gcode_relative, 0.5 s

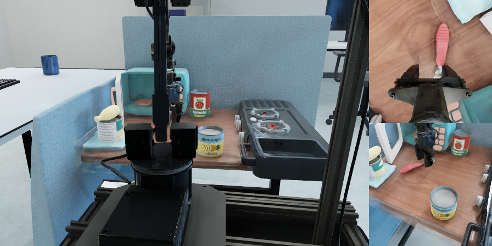R 374 62 35, 0 0 -100, 49 87 0, 43. Camera -401 -90 302, 93 13 -34, 13 -99 0

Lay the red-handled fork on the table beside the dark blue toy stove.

G91 G1 X-16.7 Y29.0 Z-28.3 A-0.5 B1.1 C-3.7 S42.2
